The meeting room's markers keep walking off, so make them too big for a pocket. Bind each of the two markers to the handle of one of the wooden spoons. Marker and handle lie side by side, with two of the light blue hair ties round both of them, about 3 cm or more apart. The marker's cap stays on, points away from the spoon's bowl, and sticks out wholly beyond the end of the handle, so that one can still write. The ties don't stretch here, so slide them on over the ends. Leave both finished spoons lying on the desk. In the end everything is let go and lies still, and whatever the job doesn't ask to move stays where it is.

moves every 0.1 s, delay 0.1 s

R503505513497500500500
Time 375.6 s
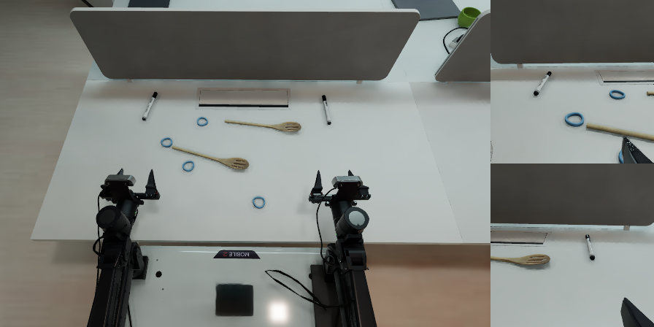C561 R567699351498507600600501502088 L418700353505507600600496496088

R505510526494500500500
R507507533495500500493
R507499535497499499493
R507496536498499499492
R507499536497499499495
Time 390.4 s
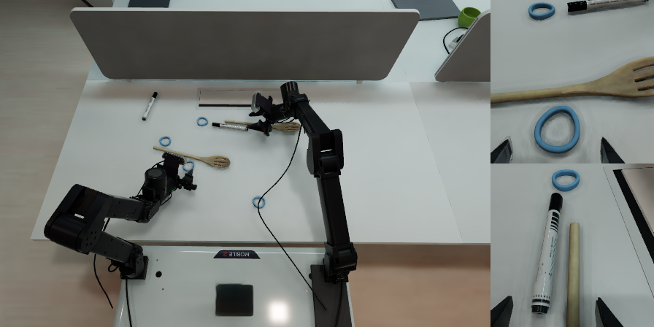C561 R502733421416553510513502599054 L447732373530551581594500466059

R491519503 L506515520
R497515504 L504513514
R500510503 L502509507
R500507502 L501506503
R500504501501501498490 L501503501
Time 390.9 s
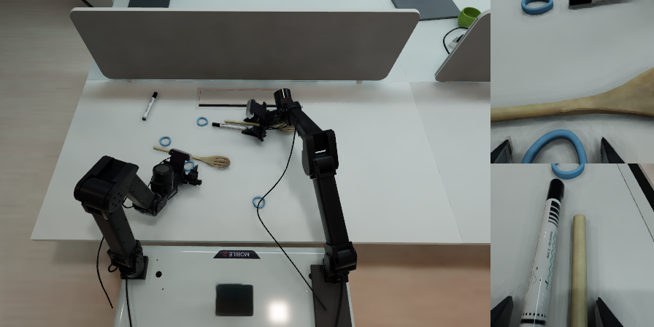C561 R498739421415552509512502599054 L449740380530550582594500466059

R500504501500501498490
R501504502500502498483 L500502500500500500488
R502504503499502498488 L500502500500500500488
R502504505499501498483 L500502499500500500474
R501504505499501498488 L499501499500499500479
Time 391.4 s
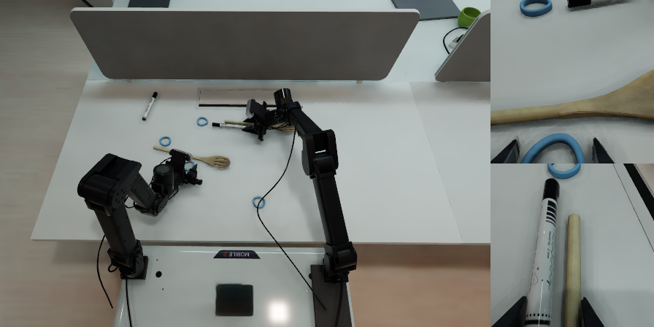C561 R498740422416553511513501599032 L449740381530548582594500465044

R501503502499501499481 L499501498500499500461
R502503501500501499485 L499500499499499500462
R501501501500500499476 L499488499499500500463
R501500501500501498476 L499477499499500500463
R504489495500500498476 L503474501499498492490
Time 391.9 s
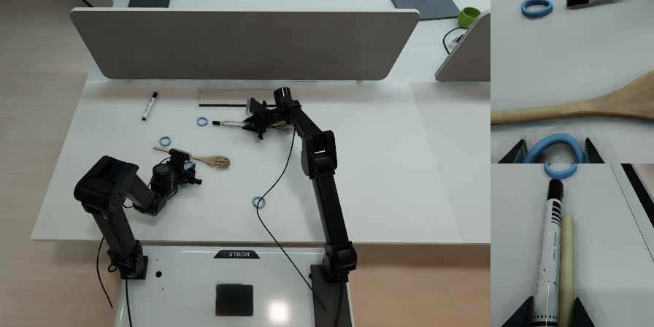C561 R498739423416553510513502599025 L449737380530548582594500465039

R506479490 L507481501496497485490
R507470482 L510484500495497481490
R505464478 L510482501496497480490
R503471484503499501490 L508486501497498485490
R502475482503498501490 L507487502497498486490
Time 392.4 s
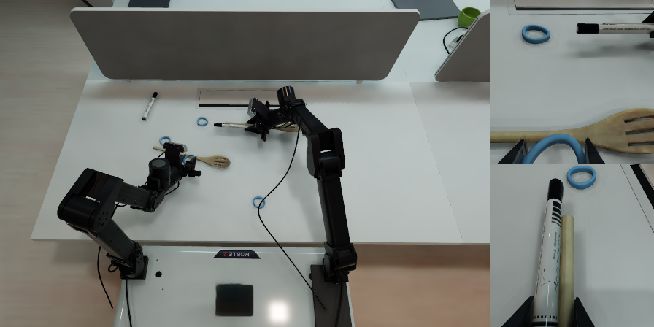C561 R501731415417555509513504599025 L452728381536544582593479470039

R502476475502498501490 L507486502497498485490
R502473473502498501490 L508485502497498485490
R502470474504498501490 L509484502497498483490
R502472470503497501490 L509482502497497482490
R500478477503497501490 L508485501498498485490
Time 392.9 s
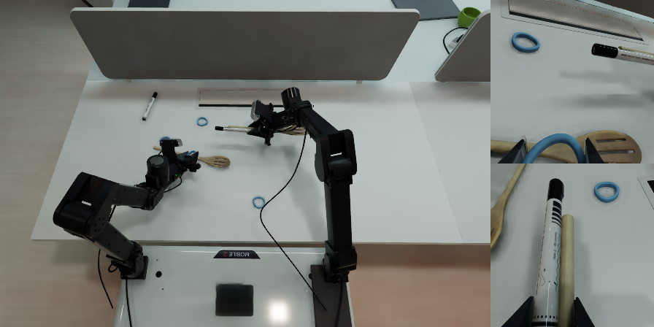C561 R503722403417555508512504599025 L455723382542540582587457476039

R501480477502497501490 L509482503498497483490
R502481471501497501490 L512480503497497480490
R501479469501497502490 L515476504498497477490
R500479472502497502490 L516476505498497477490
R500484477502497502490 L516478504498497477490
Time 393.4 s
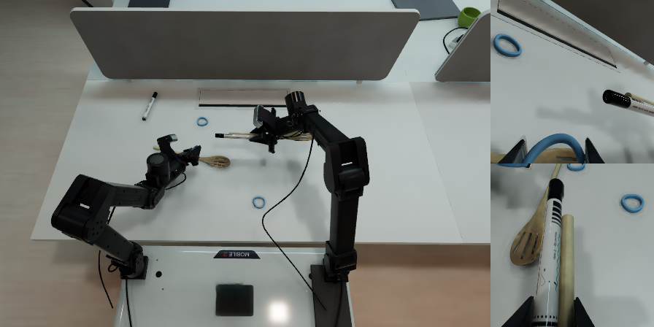C561 R505714391417555506509503600025 L459716383547532582573433484039

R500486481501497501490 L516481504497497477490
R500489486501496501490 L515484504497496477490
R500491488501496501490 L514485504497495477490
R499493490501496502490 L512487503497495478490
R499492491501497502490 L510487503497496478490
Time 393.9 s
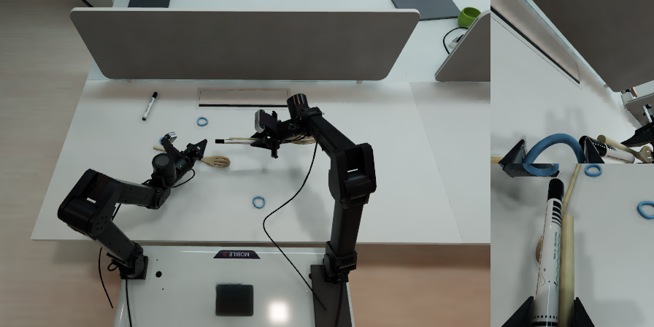C561 R505710384416555503505502600025 L466710384551520584548412492039

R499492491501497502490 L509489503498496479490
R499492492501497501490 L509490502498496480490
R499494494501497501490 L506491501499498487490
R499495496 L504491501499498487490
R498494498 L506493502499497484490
